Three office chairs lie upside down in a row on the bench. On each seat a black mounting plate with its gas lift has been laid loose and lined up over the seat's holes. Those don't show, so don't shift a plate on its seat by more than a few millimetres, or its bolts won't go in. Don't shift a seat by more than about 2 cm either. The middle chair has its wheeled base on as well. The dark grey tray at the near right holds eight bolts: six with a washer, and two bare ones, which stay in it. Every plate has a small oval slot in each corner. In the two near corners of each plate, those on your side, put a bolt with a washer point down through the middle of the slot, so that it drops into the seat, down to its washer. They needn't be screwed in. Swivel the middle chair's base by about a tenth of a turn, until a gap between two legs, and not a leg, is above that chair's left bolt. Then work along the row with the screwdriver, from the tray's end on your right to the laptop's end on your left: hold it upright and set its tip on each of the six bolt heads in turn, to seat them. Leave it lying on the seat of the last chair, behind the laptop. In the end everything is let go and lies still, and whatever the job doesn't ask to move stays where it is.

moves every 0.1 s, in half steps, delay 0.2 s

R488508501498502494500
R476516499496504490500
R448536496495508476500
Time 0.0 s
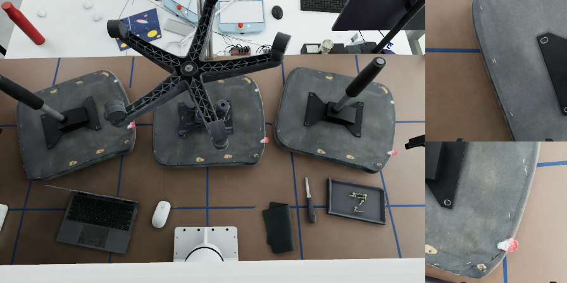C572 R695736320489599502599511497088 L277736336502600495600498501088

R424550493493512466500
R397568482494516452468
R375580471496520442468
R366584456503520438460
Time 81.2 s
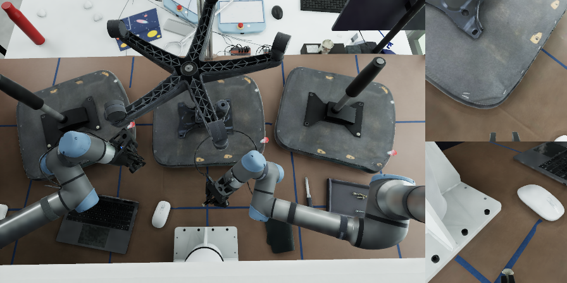C572 R491773270443572460441497581004 L428748309539592505557480421021

R478546499494508504496
R490534496
R494520496
R496510496
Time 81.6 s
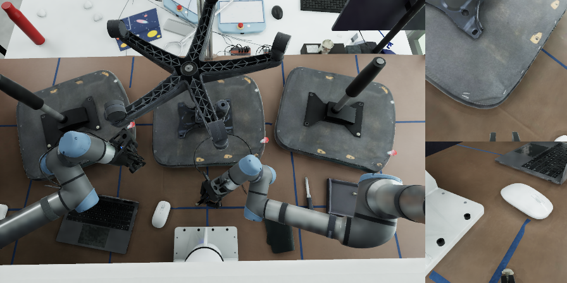C572 R485780270437567462448500586004 L428748309539592505557480421021

R496506498
R496502498
R496500498
hold
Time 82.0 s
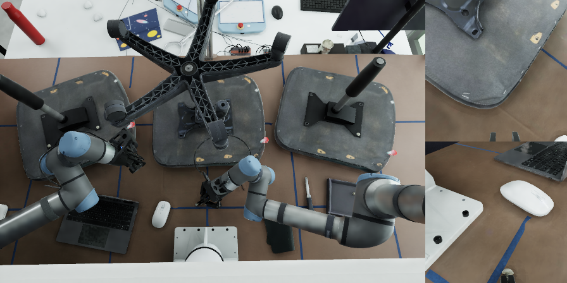C572 R485782270436567462449500586004 L428748309539592505557480421021

hold
hold
hold
hold
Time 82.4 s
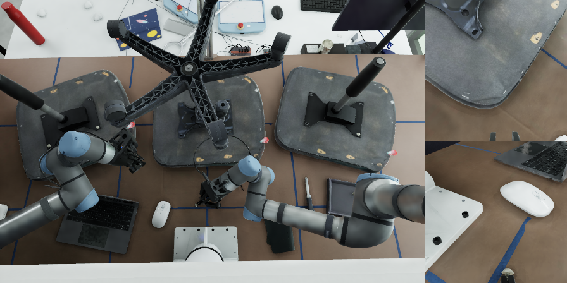C572 R484782270436567462449500586004 L428748309539592505557480421021

R502500500500500500514 L512502492502500500500
R502500500500500500505 L523504483506500500500
R502500500500500500514 L554508458512502498500
R502500500500500500514 L579512437518502495500
R502498500500500500508 L610518407524502493500
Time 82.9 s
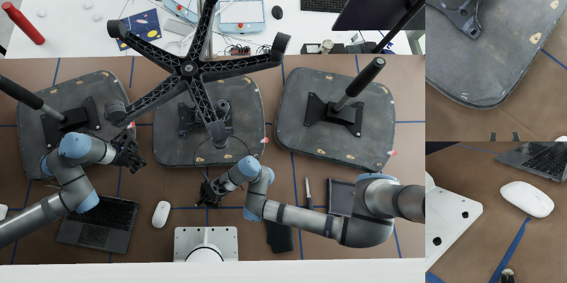C572 R484782270436567462449500586009 L429748308539592506557480420021

R502496502500500500510 L633522384530502491500
R504488502500500500505 L643532366533502487500
R506480504 L648540352537502482500
R512458507 L642554346539502474500
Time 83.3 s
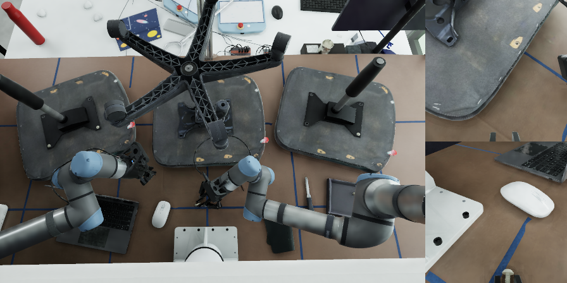C572 R484782270436567462449500586019 L441751299542590514556487418021

R516440511 L637566340541502468500
R533424513504494498500 L622584351539504466500
R549416512508488494500 L610598361537504464500
R580426507518472489500 L589600390531504469500
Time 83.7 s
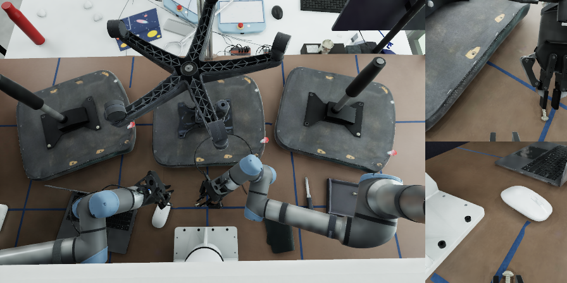C572 R485778270436567462449500586021 L459757281550582527554495416021

R606440502525458483500 L571598415525504473500
R638462494533442479500 L548582446517504481500
R662480489541430474500 L533566471510502490500
R680494486545420470500 L519544485506502494500
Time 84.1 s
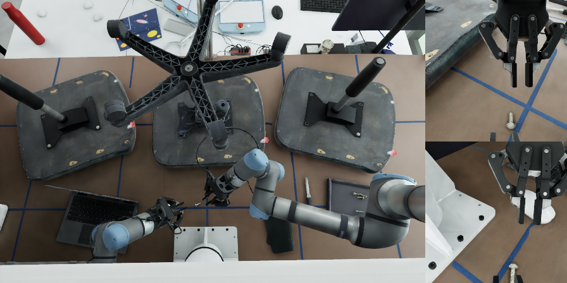C572 R494769271443572460440497580021 L470769267561571536552499414021

R692500486547414468500 L510528494
R702504490545410466500 L506516498
R710504493543408466500 L502508500
R716504493535404467500 L502504500
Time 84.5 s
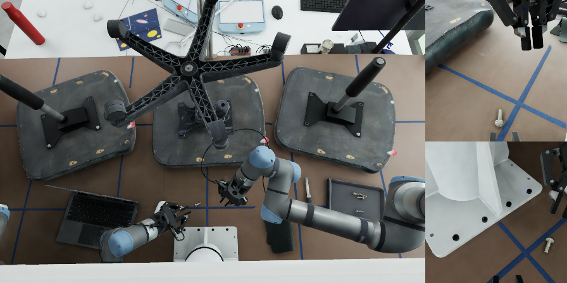C572 R514768270465585460418493557021 L473775264564567538551500414021

R722502497529402467500
R726500501519400469500
R728498504509398472500
R729496508497396474500
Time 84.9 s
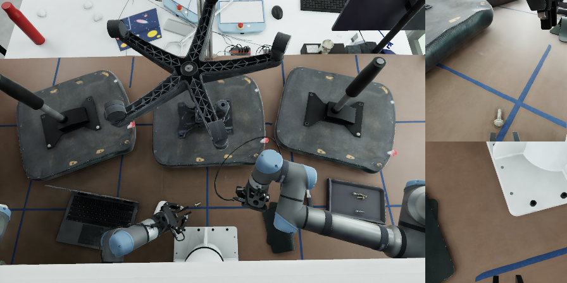C572 R539769269492594466402499521021 L474776264564567538551500414021

R729496512489396476500
R729494516481396477500
R727494521475396477500
R727492523473398475500
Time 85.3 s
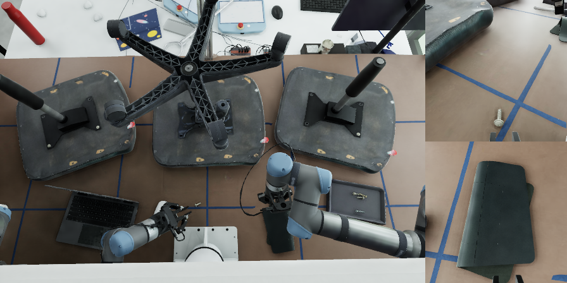C572 R566769270516594470403510478021 L474776264564567538551500414021

R727492527471400473500
R727490531469400471500
R726490535467402469500
R722490539465402467500
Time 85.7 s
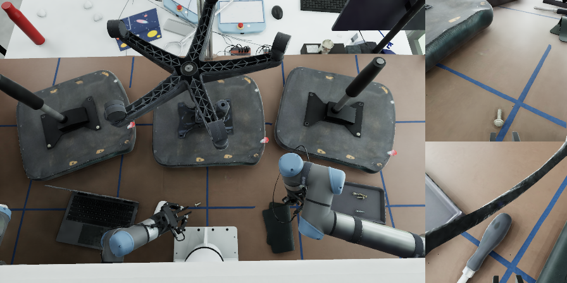C572 R594768272539588472423514438021 L474776264564567538551500414021

R720490543463404468500
R704498544465410467500
R690506542465416469500
R658522535471434473500
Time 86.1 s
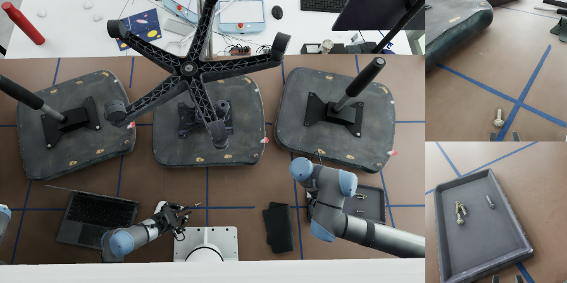C572 R624767278561577483460511409021 L474776264564567538551500414021

R629534529475448479500
R591538518483466487500
R561540511490480492500
R536530504494488496500
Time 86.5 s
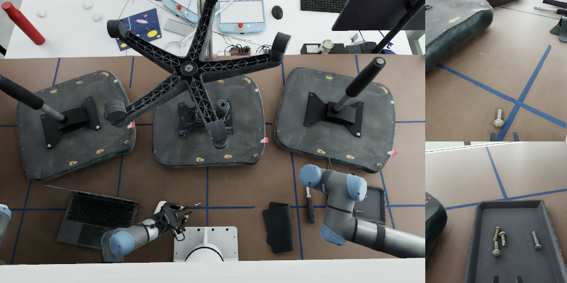C572 R640769281572569491485503401021 L474776264564567538551500414021

R520522503498494498500
R510512502
R504508500
R502504500
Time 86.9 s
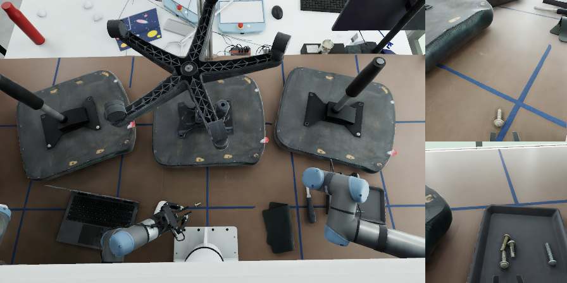C572 R646773282574567494492500400021 L474776264564567538551500414021

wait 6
R508504500 L504504504
R514506499500502500500 L510506510500504500500
R532514499500504500500 L523514519500508500500
R546520498500506500500 L535522531500512500500
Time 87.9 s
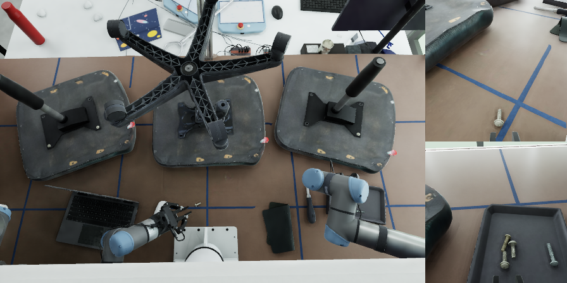C572 R646773282574567494492500400021 L474776264564567538551500414021

R554526498500508500500 L541528534500512500500
R558528496500508500500 L546530538500514500500
R550528496500506500500 L541530532500510500500
R542528496 L535528527500508500500
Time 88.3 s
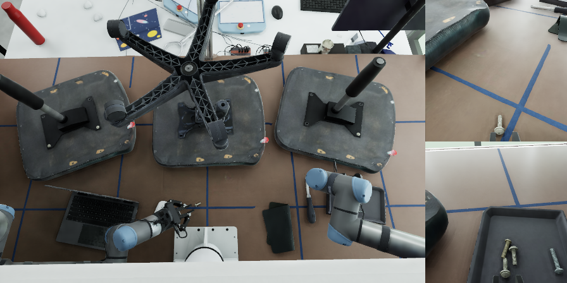C572 R651776282574567493490500400021 L477778267565567535547500412021

R530522499 L525522519
R520516499 L514518511
R512510499 L508512508
R506506500 L504506504
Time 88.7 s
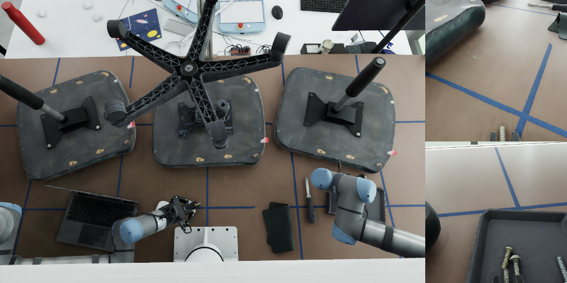C572 R656779282574567492488500401021 L482781270567567533544500410021

R502502500500502500479 L502504504500500500479
R502500500500502500479 L502502502500500500479
R500500500500502500479 L500500502500500500479
hold
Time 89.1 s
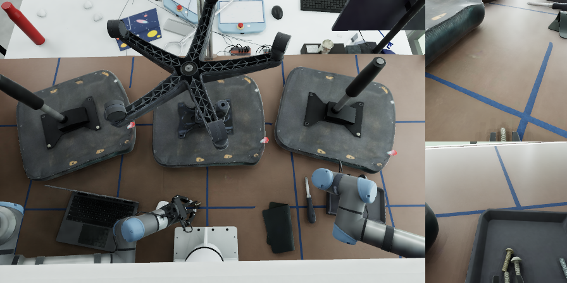C572 R657780282574567491488500401021 L482782270567567532544500410021

R498500500500500500488 L500498500500500500487
R498500500500500500488 L500498500500500500487
R498500500500500500488 L500498500500500500487
hold
R498494500 L500494500
R500490500 L500490500
R496472502 L496472498
R492454502 L494454498
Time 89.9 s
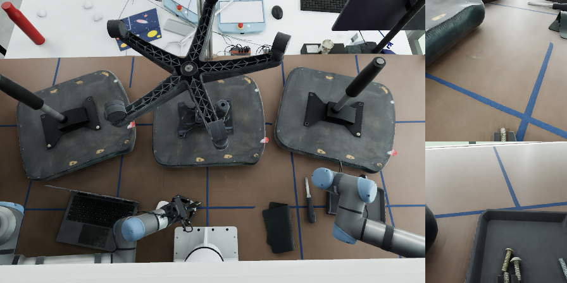C572 R657780282574567491487500401012 L482782271567567532544500410013

R472434511502500506490 L480428501494490502490
R451420518504502510490 L468406503488482502490
R411420536509504522490 L447392514476466505490
R378426551511506530490 L429384525466452505490
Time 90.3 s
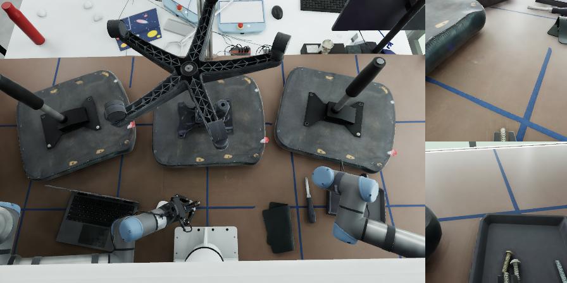C572 R656775282573567491487501401012 L481777271566567533545500410013

R341438569516508541490 L412388546452438506490
R315450582520508547490 L401394564442428504490
R300456590522510553490 L392408587432424503490
R290462595522512557490 L384418601426424499490
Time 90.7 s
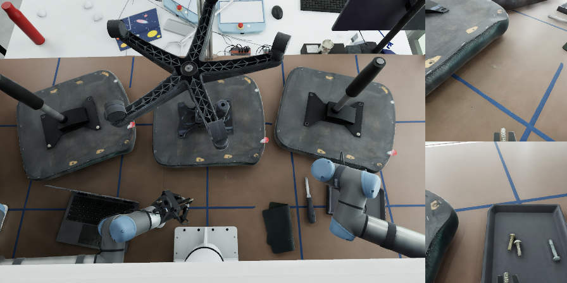C572 R643767288565575492485503401012 L474764274559573535560490420013

R284462599522512559490 L375426615420426495490
R282462601523512561490 L367432624416428492490
R282462603523512561490 L357434628413428490490
R282462605523512561490 L351434628413428488490
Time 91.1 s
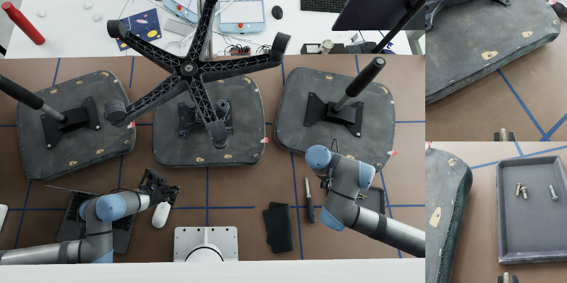C572 R618762299546589497479508403012 L461754286549583528580470449013

R284462605521514561490 L355438628413428488490
R286462607521514561490 L359444628415426488490
R286460607519514561490 L389456631415426490490
R286458609519514561490 L419468633416426492490
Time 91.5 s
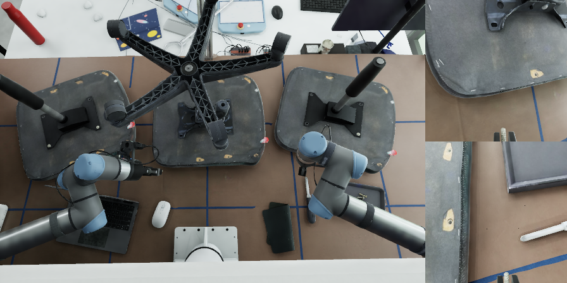C572 R592758311522597504471511405012 L444747301547587511588454488013

R288458609519514561490 L468488639416426496490
R288456611517514563490 L510504646416426500490
R290456611517514563490 L562514648418426505490
R291454613517514563490 L600522650418426511490
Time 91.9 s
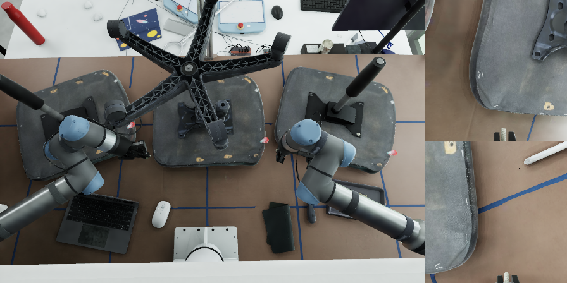C572 R566754324497599512463510408012 L434743317550587495583454532013

R298462609517512561490 L628526641425426517490
R306470606514512559490 L646530632431428523490
R336496591512510552490 L635542606445438522490
R361518576510508544490 L622554583455448522490
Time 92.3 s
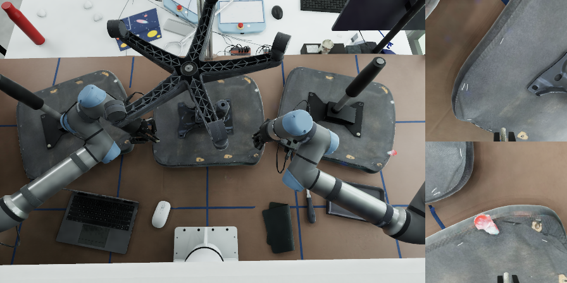C572 R538748339470593520455505411012 L445746336550584480566477571013

R404542554507506530490 L588566554471464515490
R435560535505504520490 L561576529480478511490
R463558518502502512490 L537566514488488506490
R478550509 L520556505494494502490
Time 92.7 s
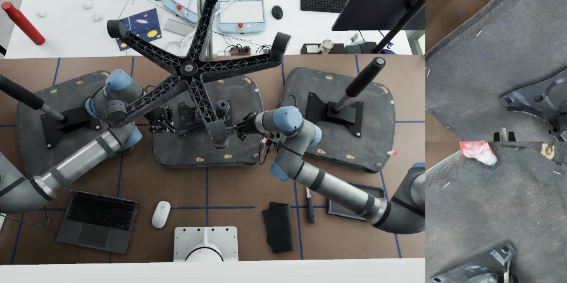C572 R523750347456587525451501413012 L458752345548585476552495585013

R490534502 L512538501
R494522500 L506524500
R498512498 L504514500
R498506498 L504508500
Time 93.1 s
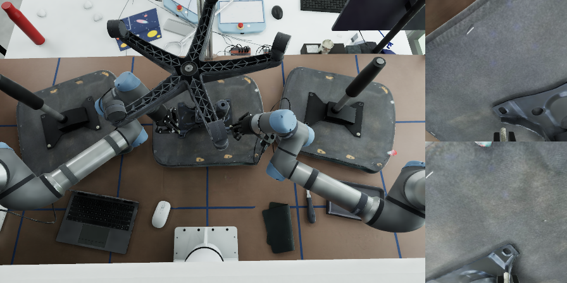C572 R520756349453585526451499413012 L461758347547585475549499587013

R498504498 L502506500
L502504500
hold
hold
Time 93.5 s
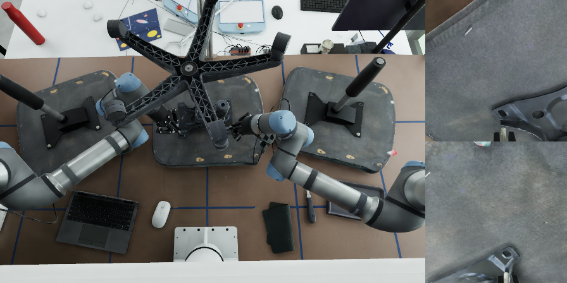C572 R520757349453585526451499413012 L461759347547584475549499587013

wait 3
R502500500 L500500500
R502502500 L500502500502500500490
R502504500498500500490 L500504500
R502504498 L500506498
R504506498 L500508498504500498490
R504506498496500502490 L500508498
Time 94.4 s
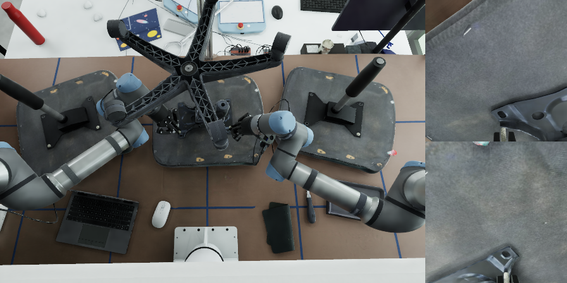C572 R520757349453584526451499413012 L461760347547585475549498587013

R504506500 L500510498
R504504500 L498510498
R504504502 L496510500
R506504502 L496510500
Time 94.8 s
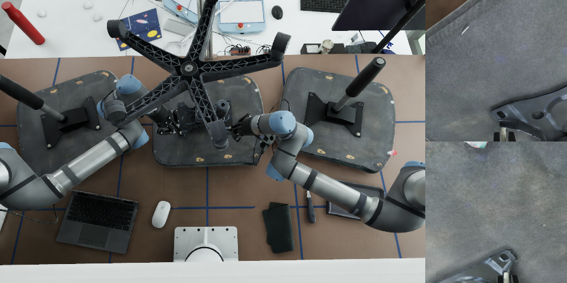C572 R520758348453585524451498413012 L462761347548584476549497587013

R506504502 L496510500
R506504500 L498510500
R506504500 L498510498
R504506500 L500510498
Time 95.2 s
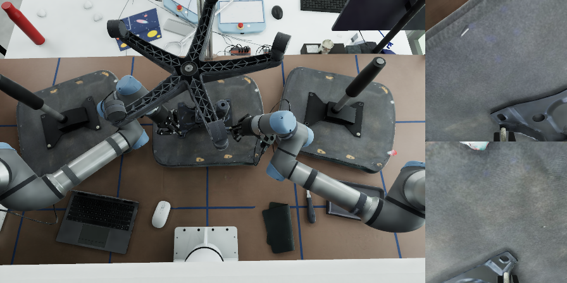C572 R520759348452584524451497413012 L462761347548584476549496587013

R504506500 L500510498
R504506500 L500510500
R504506498 L500508500
R504506498 L500508500
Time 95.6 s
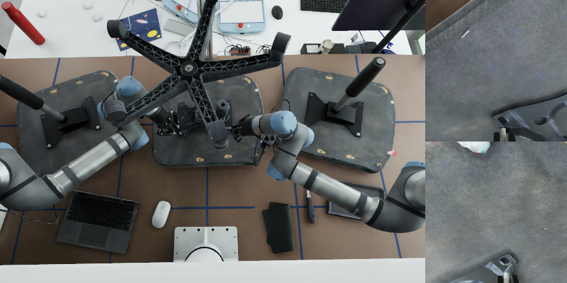C572 R520759348452584524451497413012 L461763346548585476549497587013

R502508498 L500508500
R502508496 L500508500
R502508496 L500508500
R502508496 L500506500
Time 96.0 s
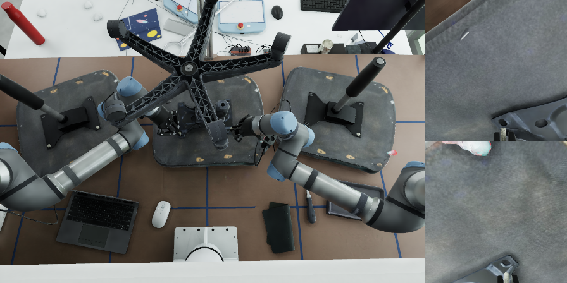C572 R521760348452584524451497413012 L461763346548585476549497587013

R502508498 L500506500
R502508498 L500506500
R502510498 L500506500
R502510498 L500506500
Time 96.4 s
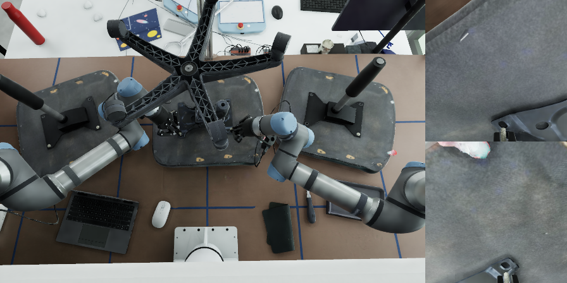C572 R521760348452584524451497413012 L461764346548585476549497587013

R502510498 L500506500
R500510498 L500508500
R500510500 L500508500
R500510500 L500508500
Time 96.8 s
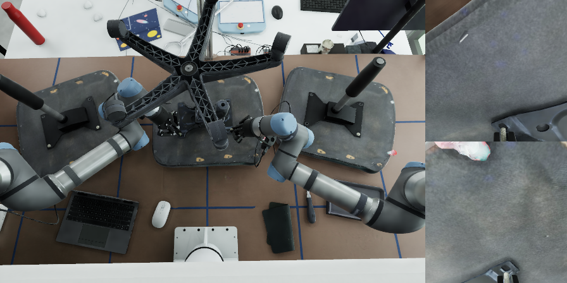C572 R521761348452584524451497413012 L461765346548585476549497587013

R500508500 L500508500
R498508500 L500508500
R498508498 L500508500
R498508498 L500508500
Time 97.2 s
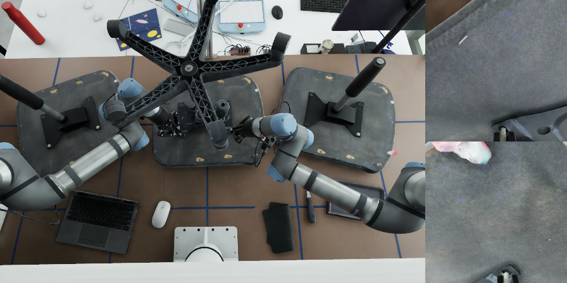C572 R521763348452585524451497413012 L461766346548585476549497587013

R498508498 L500508500
R498508498 L500506500
R498508500
R498508500
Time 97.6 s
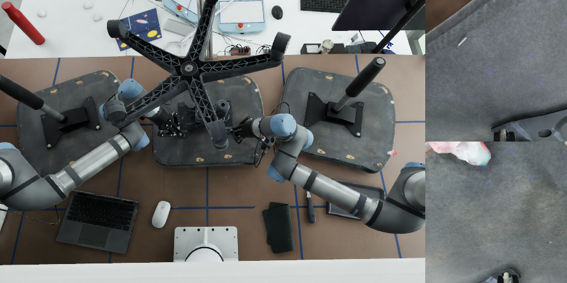C572 R521764348452585524451497413012 L461767346548585476549497587013

R498506500
R500506498
hold
hold
